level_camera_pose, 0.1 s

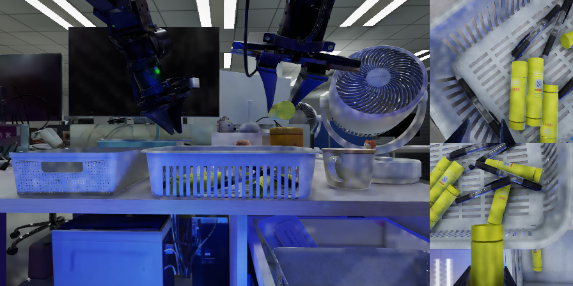R 97 -46 365, -12 86 50, 98 19 -9, 23. L -89 -19 523, 35 87 36, 74 -1 -67, 23. Camera 103, 0 2 100, 100 0 0
R524488341488586550598519491023 L478495381535587536574499433023

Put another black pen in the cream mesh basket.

R536496331496585552599509494000 L492497378547584527551499414024
